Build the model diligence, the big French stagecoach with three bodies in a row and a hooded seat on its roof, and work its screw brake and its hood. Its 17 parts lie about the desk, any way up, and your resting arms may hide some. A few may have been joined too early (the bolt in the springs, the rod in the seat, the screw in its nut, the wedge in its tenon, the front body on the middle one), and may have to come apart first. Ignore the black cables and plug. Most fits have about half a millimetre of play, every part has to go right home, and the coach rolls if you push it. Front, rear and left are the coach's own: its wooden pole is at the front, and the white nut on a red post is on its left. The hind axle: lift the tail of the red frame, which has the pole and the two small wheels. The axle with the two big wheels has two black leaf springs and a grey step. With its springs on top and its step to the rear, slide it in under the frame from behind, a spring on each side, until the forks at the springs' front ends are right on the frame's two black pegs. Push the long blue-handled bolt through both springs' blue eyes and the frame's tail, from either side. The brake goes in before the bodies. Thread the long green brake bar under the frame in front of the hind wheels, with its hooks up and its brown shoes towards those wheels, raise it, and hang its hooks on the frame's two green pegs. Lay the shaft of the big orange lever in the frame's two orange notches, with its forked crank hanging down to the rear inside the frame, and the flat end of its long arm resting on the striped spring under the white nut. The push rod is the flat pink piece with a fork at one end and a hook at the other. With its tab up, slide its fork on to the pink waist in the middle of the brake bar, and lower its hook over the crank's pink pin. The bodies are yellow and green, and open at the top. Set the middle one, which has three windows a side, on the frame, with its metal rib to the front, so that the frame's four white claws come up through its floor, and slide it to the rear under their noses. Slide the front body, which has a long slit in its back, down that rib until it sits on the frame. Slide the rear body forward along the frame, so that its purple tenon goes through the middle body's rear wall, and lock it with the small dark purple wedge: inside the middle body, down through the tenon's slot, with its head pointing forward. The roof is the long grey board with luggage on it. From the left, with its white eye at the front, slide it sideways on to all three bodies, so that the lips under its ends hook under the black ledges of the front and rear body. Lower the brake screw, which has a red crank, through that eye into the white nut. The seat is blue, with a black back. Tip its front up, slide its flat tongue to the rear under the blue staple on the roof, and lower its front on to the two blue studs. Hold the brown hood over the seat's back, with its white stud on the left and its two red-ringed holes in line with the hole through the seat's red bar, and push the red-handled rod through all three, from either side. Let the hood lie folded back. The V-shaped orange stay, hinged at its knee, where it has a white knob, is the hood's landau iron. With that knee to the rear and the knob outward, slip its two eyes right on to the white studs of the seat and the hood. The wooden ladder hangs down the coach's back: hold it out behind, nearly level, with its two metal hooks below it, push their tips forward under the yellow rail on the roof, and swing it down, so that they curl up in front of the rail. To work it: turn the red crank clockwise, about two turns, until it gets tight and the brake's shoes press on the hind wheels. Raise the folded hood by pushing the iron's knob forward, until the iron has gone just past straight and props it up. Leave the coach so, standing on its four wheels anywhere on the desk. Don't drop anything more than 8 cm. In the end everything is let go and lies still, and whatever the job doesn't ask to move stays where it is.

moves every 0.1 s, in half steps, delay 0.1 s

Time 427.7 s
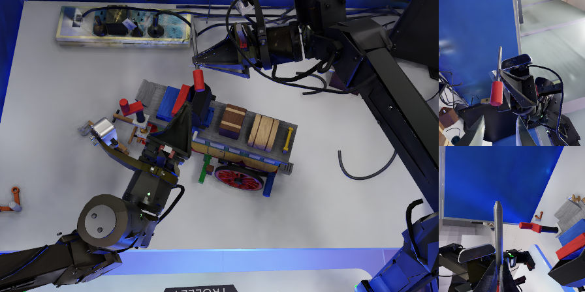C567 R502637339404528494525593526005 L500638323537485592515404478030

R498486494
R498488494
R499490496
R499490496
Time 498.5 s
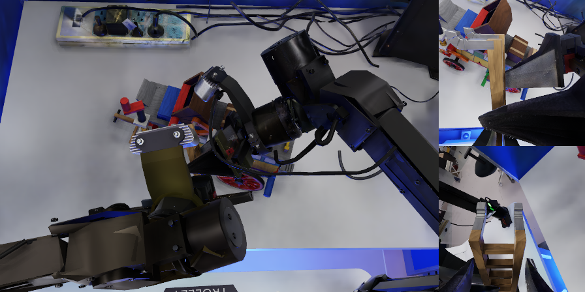C567 R502643302417551478525569568048 L505646298524571567593465504008

R500500500500500500460
R500500500500500500466
R500498500500500500469
R500498500500500500469
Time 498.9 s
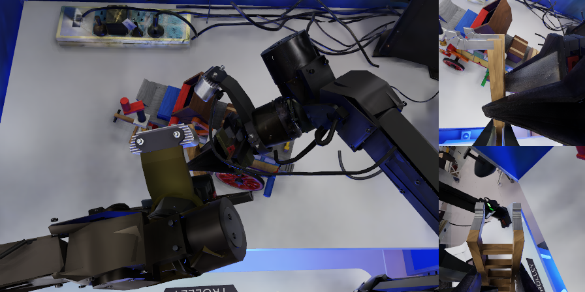C567 R502643302417552478525569568032 L505646298524571567593465504008

R500500500498500501469
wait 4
L500500500500500500514
L500500500500500500511
L500500500500500500508
hold
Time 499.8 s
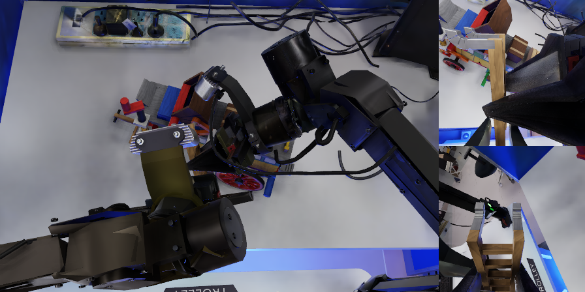C567 R502643302417551478525570567032 L505646298524571567593465504018

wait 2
L495486485
L488470470
L482462462
L477464461
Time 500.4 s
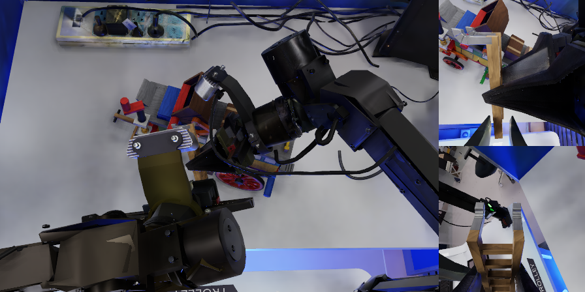C567 R502643302417551478525570567032 L504640294525570567593464503018

L484482476
L489498491
L493504498
L496502499
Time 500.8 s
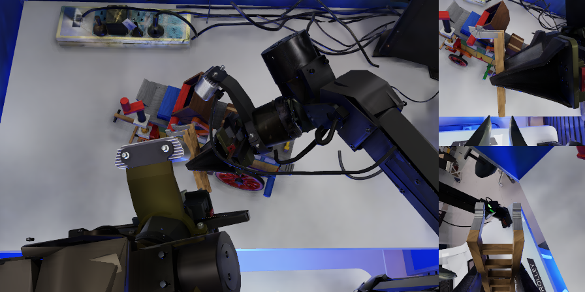C567 R502643302417551478525570567032 L503637291524570567593464504018

L496502499
hold
hold
hold
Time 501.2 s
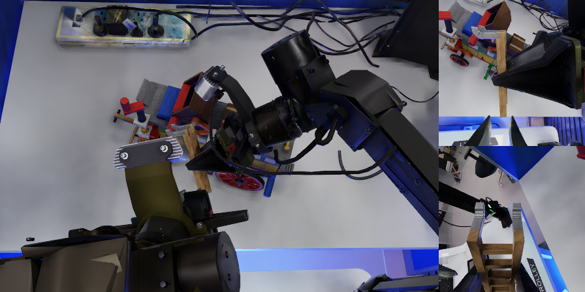C567 R502643302417551478525570567032 L502638291524571567593465504018

hold
hold
R525508507508496491490 L491480519499492490508
R550516512513492481490 L481460540498484480508
R554518512514492479490 L480458542495484478500
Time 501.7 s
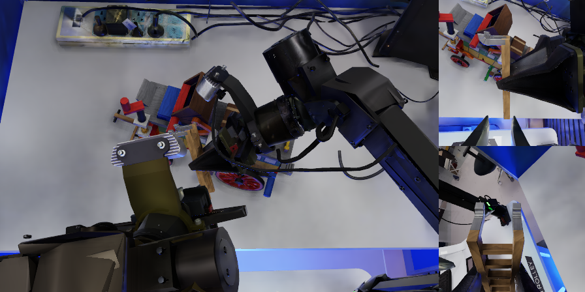C567 R506644303420555477526567569032 L500635294523569568592461509025

R556522512516492476490 L480458538495486477500
R561524512515492474490 L479456540496486474500
R558522511514492477490 L480456538497486476500
R558524511514490477490 L478456538499486475500
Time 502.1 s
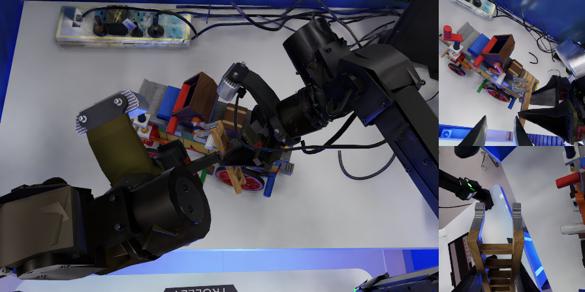C567 R516647306429567479532557576032 L495626303525566571583448520026

R561526512516490476490 L475458541497486476500
R558524511516490476490 L475458541499486475500
R558524511515490474490 L473458542499486475500
R561528512515490474490 L470460545499486475500
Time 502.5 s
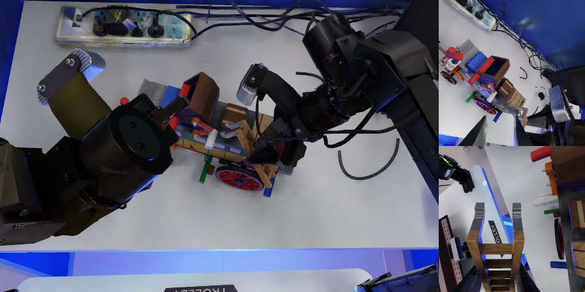C567 R526651309439578482534546582032 L489619312525563573572437530026

R561528512513490475490 L470462545499486477500
R559530513513490475490 L471472549498486480500
R560532510513490475490 L471480555498486480500
R561532512513490475490 L473486561496486480500
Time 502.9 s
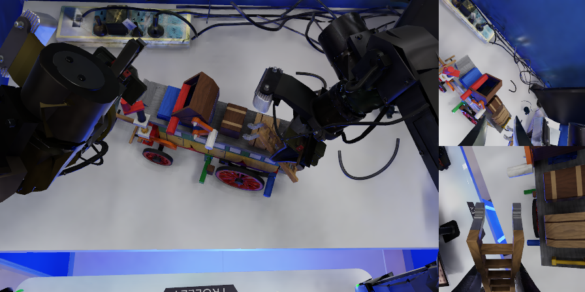C567 R536656312452586486535534587032 L480613322522561576559430540026

R562530512513490475490 L482500562492488482500
R562530510514490477490 L486518563489492485500
R562532512516490476490 L491530564486492488500
R540520508511494482490 L500516540491498490500
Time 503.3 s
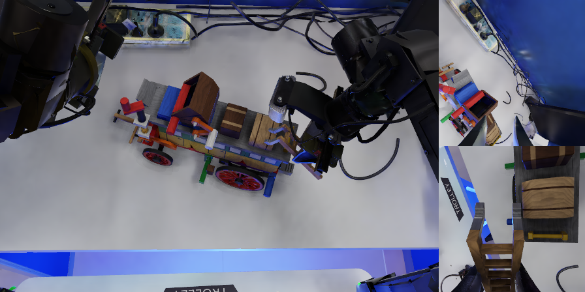C567 R546662314463592490534524591032 L475616333519564574550428549026

R541520510511494482490 L504526534489500493500
R549526510510492480490 L502536539485498492500
R559532515514492477490 L499552551481496493500
R541522510511494482490 L503536530487500493500
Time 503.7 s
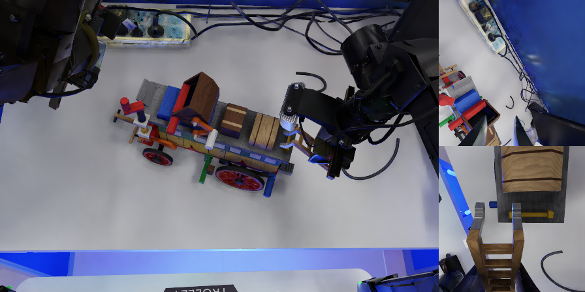C567 R555667316474596495532513594031 L473625342517572567545434560026

R537518509511494482490 L503536524487500493500
R539522511511492482490 L503546530485500492500
R546528513512492477490 L501564537479500494500
R535518510509494482490 L506544525486502494500
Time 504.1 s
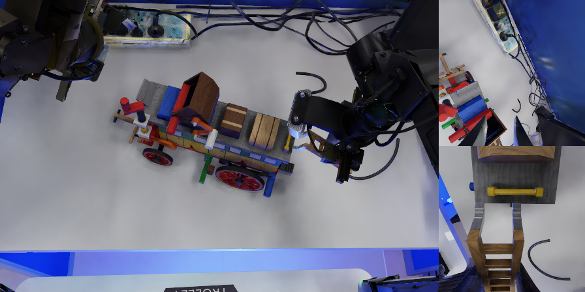C567 R561672318484599501530504595031 L472635348516579559543441568026

R511512509505498490490 L506540519487502493500
R496512508 L504552520483500493500
R490516507 L502570527477498493500
R495512506 L503546518485500492500
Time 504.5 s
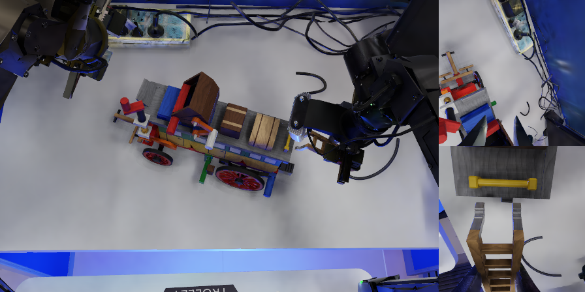C567 R560675320486599503528501596031 L471646352516586549541449575026

R503506501 L504544511485500492500
R506502500 L504552511483500493500
R508500498 L502574514477500493500
R508500498 L503550510483500493500
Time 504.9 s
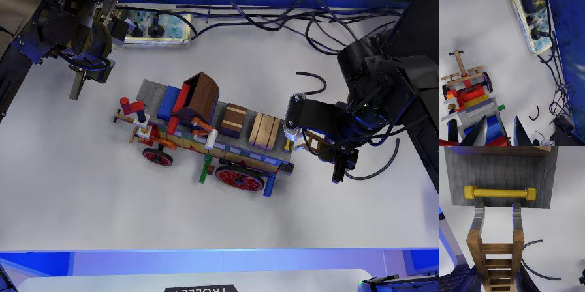C567 R560675320486599503528501596031 L470658354516591538539459582026

R508500498 L504546505483500493500
R506500498 L503556503481498491500
L503574501474498491500
L503548501483498493500
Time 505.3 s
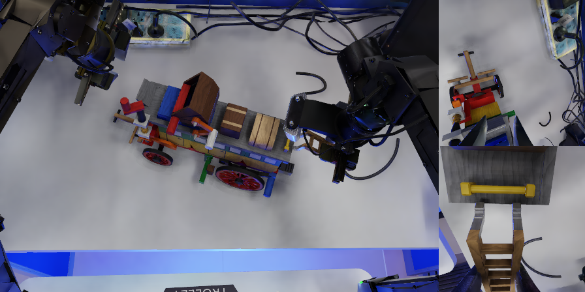C567 R561675320488599503529501596031 L469669355517595526537469588026

L503546497482498491500
L502556493478498490500
L501574491472498490500
L502574487470496491500
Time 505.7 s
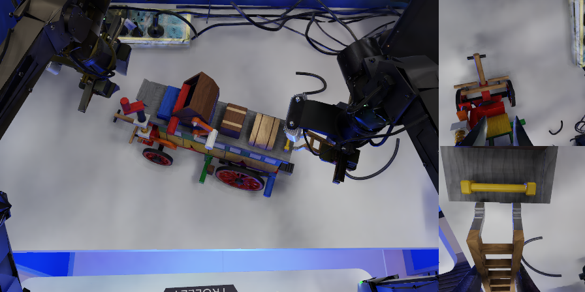C567 R561675320488599503529501596031 L468681354518597513535481592026

L502570480467494489500
L502556480472496492500
L503552482477496493500
L505550482481496491500
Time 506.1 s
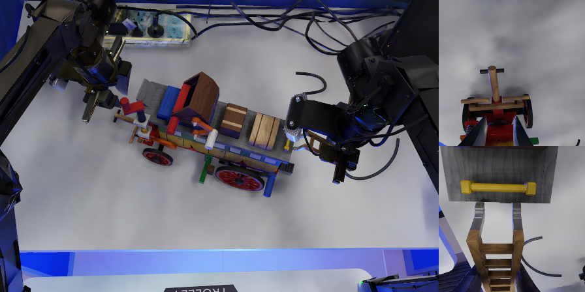C567 R561675320488599503529501596031 L467693351520598497532496595026

L506534486487498492500
L510528493496498493500
L514526498500500494500
L514526498
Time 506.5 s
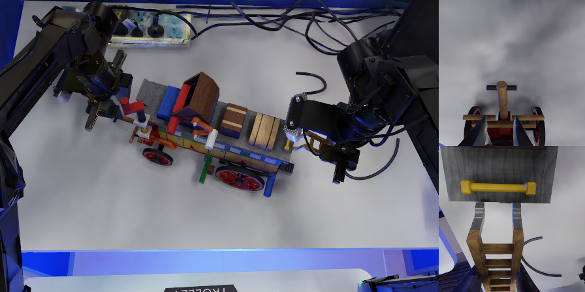C567 R561675320488599503529501596031 L467701349521597492531501595026

L513512500500500494500
L514512498
L514514498
L513516496
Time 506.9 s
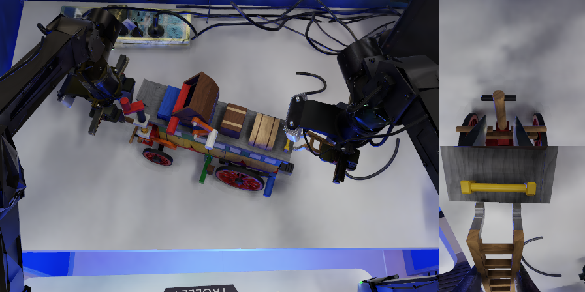C567 R561675320488599503529501596031 L468704349521597493531500595026

L511514496
L511514496
L513514496
L513510496
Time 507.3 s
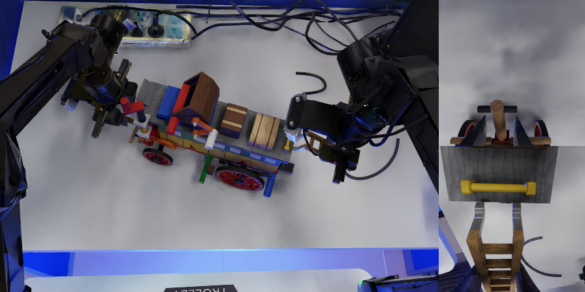C567 R561675320488599503529501596031 L468707349521597493531500595026

L511504496
L510500497
L508500498
L508500498
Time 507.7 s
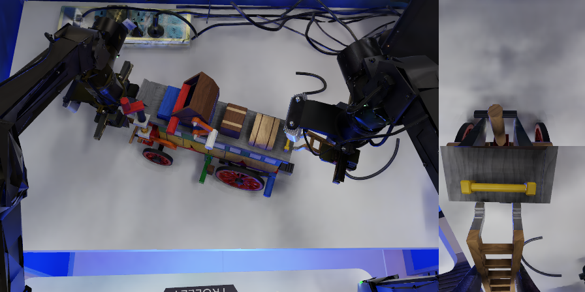C567 R561675320488599503529501596031 L469708349521597493531500595026

L508498498
L506498498
hold
hold
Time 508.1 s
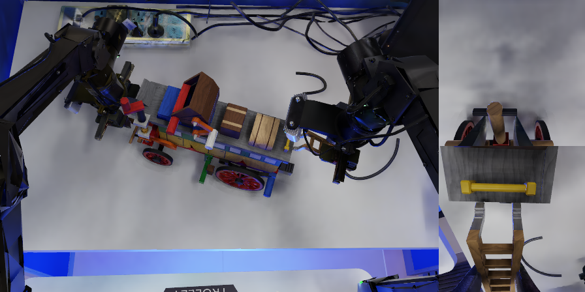C567 R561675320488599503529501596031 L470708349523597492531500595026

hold
L500500500500500500474
L500500500500500500474
L500500500500500500488
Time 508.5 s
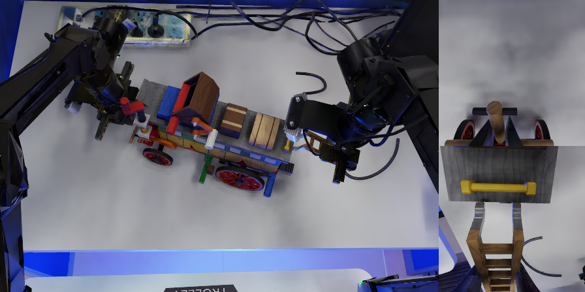C567 R561675320488599503529501596031 L470708349524597492531500595010

L500500500500500500491
L500500500500500500491
L500500500500500500491
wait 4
R496500501
R494500502
R492500502
R492500502
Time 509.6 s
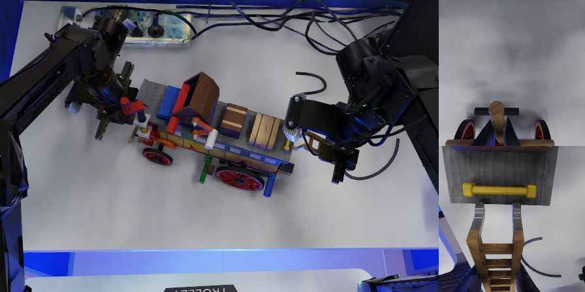C567 R560675320488599503528501596031 L470708349524597492531500595010

R495502504
hold
R501508502
R500512500
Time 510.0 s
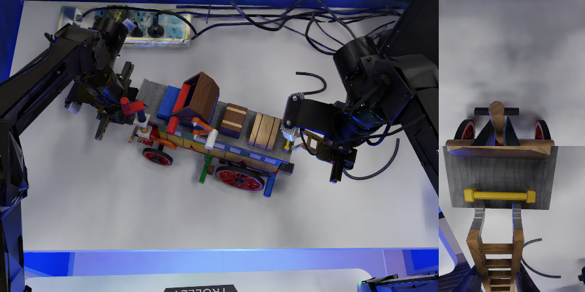C567 R559675320488599503528501596031 L470708349524597492531500595010

R500510500
R501506502
R495504504
R491502505
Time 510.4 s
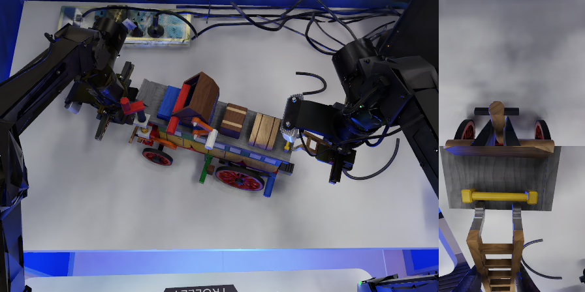C567 R559676320488599503529501596031 L470708349524597492531500595010

R489502506
R489502506
R487502504
R487502504
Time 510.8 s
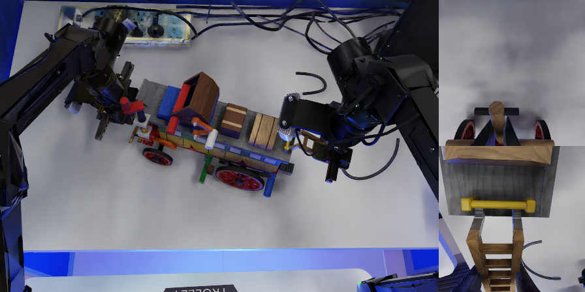C567 R558676321488599503529500596031 L470708349524597492531500595010

R490502503
R494502502
R496502501
R497502503
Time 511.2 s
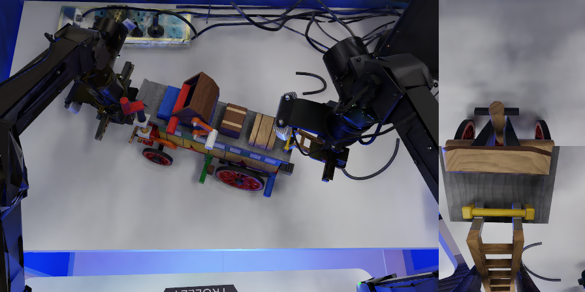C567 R557676321488599503529501596031 L470708349524597492531500595010

R498502501
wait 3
R494510502505500515490
R490516503510500531490
R487520504513500540490
R487520506515498541490
R485518507515498541490
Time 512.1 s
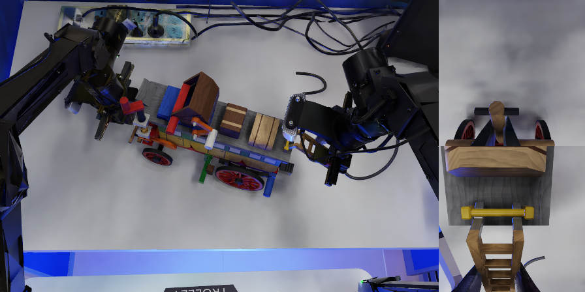C567 R556679321467594510531501595031 L470708349524597492531500595010

R483516507515498539490
R483516507515498539490
R483514507515496541490
R481514506515496541490
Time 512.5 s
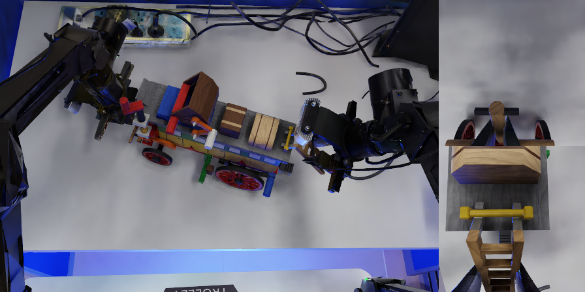C567 R554682322444581518531501595032 L470708349524597492531500595010

R481514506515498539490
R487508504510498526490
R489506504509498522490
R489506504509498529490
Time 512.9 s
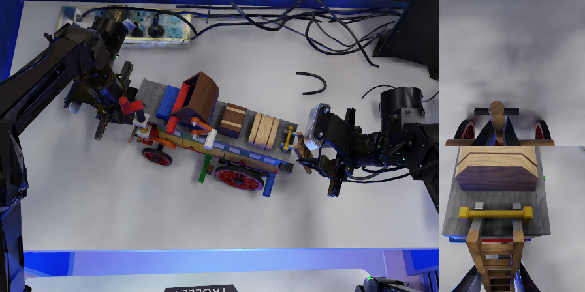C567 R551684323429567523531500595032 L470708349523597492531500595010

R489504504508498527490
R488504502508498527490
R487506504512500530490
R489504504508500527490
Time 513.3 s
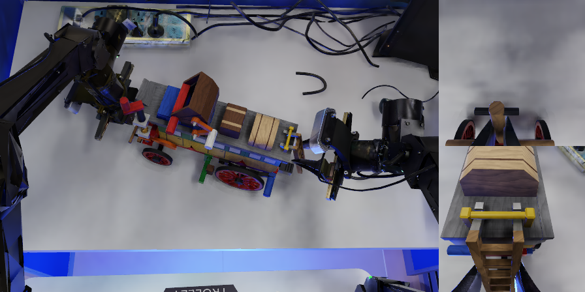C567 R549686323418551526530500595032 L470708349523597492531500595010

R495502504504500513490
hold
hold
hold
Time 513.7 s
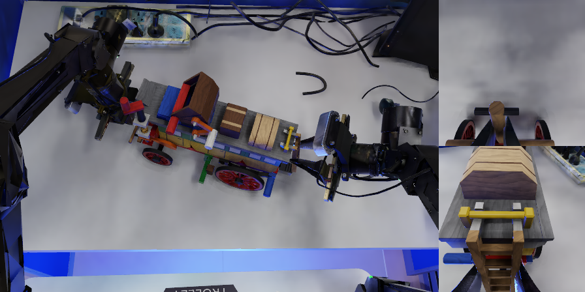C567 R548686324415546527530500595032 L470708349523597492531501595010

hold
R496502499502500512490
R492502500504500520490
R490502503507500523490
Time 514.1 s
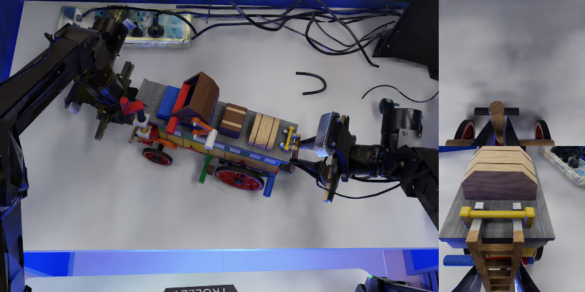C567 R547686324412540527530501595032 L470708349523597492531501595010

R491502505507500523490
R495502504504500513490
hold
hold
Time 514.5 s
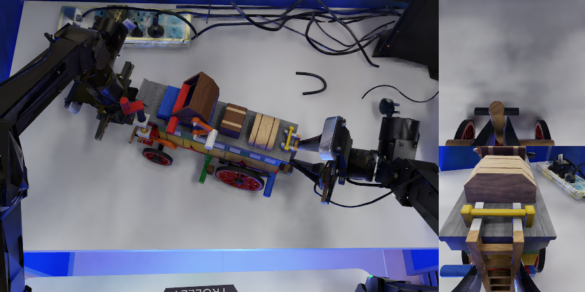C567 R546687324409530528530501595032 L470708349523597492531501595010

hold
R501500502500500500525
R501500502500500500525
R500500500502500499521
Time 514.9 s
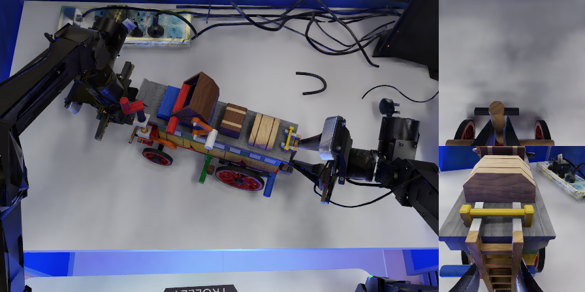C567 R546687324409530528530501595052 L470708349523597492531501595010

hold
hold
hold
hold
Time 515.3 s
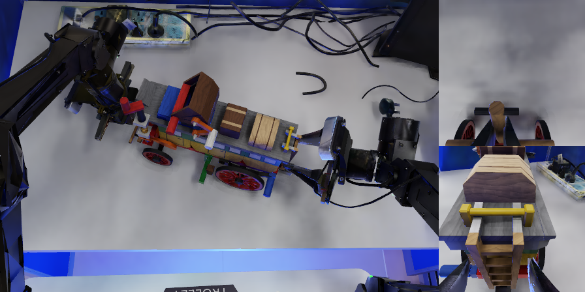C567 R546687324409530528530501595056 L470708349523597492531501595010

R515494495
R529490491
R531488486
R522488485
R517492486
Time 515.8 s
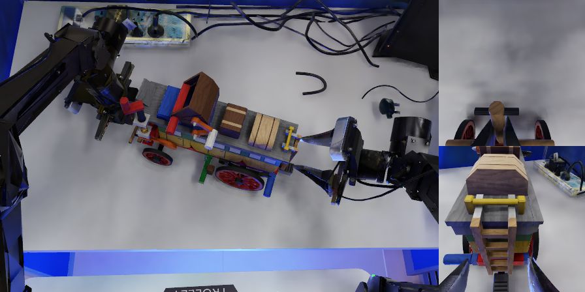C567 R552686323410531529531500595056 L470708349523597492531501595010

R513490489
R512490490
R510490493
R510490493
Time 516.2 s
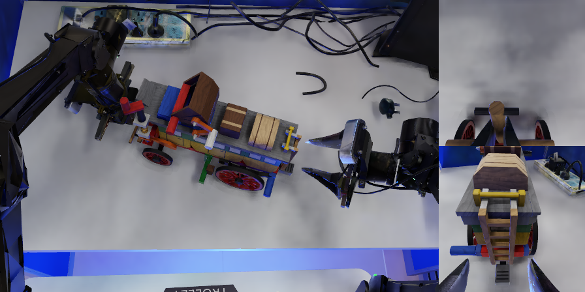C567 R555685322410532529530500595056 L470708349523597492531501595010

R510490493
R505492494
R501494496
R499494498
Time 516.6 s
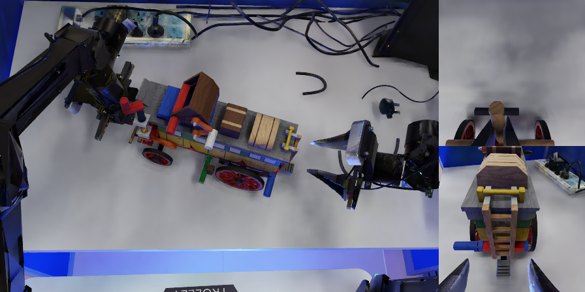C567 R557684321409532528530500595056 L470708349523597492531501595010

R497494499
R497494499
R497494499
R497496499
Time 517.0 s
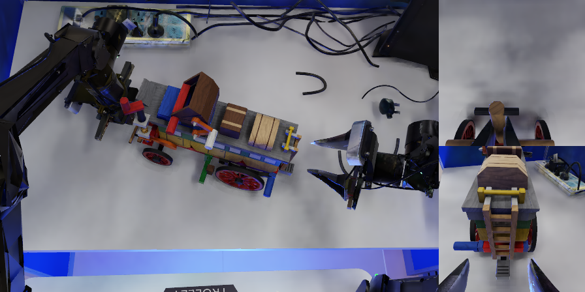C567 R557684321409531528530500595056 L470708349523597492531501595010

hold
hold
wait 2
L500500500500500500514
L500500500500500500513
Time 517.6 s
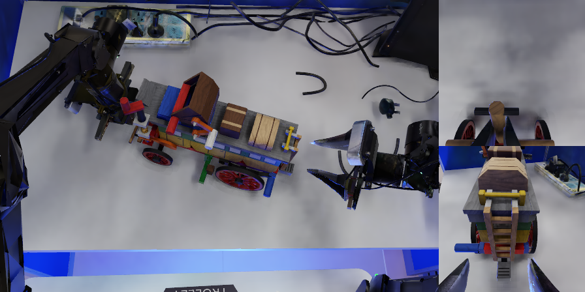C567 R557683321409530528530500595056 L470708349524597492531500595012

L498500501500500500510
L495500497
L495500497
L495500497
L495500497
L492480500
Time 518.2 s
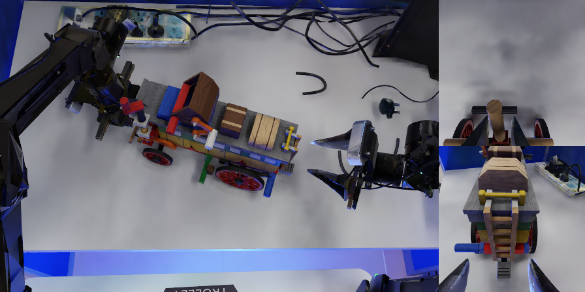C567 R557683321409530528530500595056 L470708349524597492531500595022

L486458502
L485442505
L482436503
L490458501
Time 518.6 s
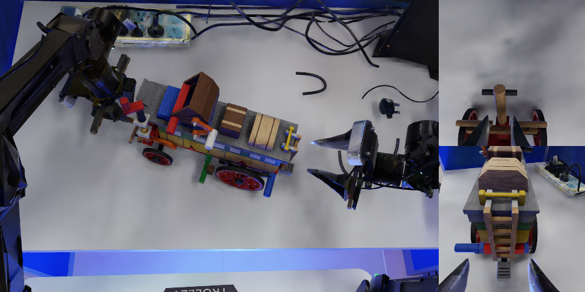C567 R557683321409530528530500595056 L468700350524597492530501595022

L495482497
L497496499
L498496501
L500496500
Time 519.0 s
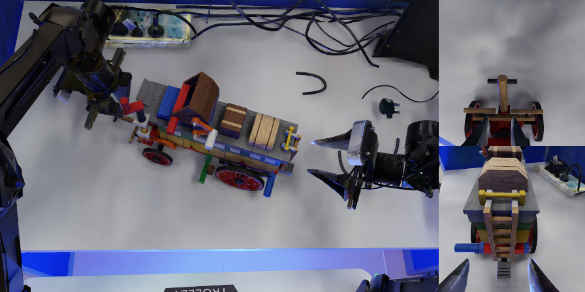C567 R557683321409530528530500595056 L467698349524597491530501595022

L500496500
L500496500
L500496500
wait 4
R479464507495500491509 L501470489501488489510
R460428513495500483509 L501442477500478479510
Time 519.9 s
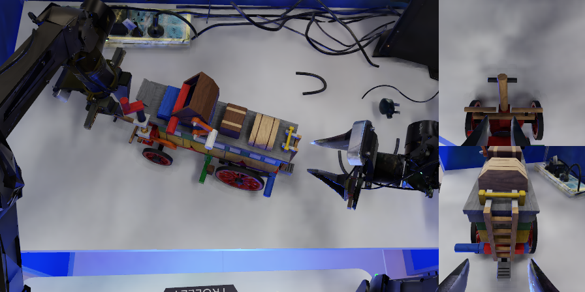C567 R555681321409531527529501596060 L467696348525596492530501596026

R448412521492502475505 L504422472500472473506
R446422521487504471500 L506426471497470471500
R438440524483506467500 L507428468495470470500
R433452525484508463500 L507428468497470470500
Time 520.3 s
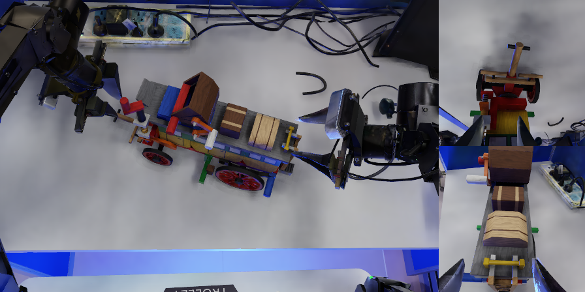C567 R542664325414546523526499597065 L467681343542591499512496599032

R435486527486508462500 L507430470497470471500
R440512529486510462500 L509434474497472471500
R461524523489510472500 L510454484497480478500
R469524522495508478500 L508452485497480478500
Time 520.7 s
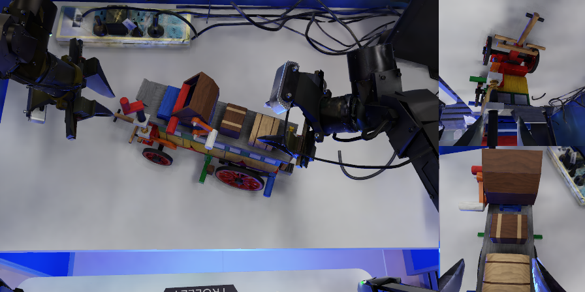C567 R530662328425563519526502597065 L467669338553584506496495600032

R469526522498506482500 L507444481497478476500
R476520518500504487500 L506452486498482480500
R485516519504506492500 L509458489498484480500
R487512519505506496500 L507464489497484482500
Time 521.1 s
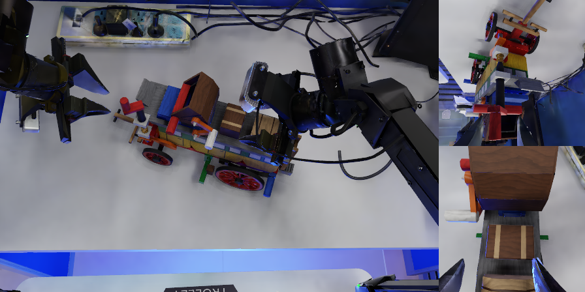C567 R524667329431571517527503596065 L468660334562578513482498598032

R485514517506504498500 L507460489498484482500
R488516516 L506468492499488484500
R494510514504504499500 L506480498498492488500
R494510514506504498500 L505492503498496492500
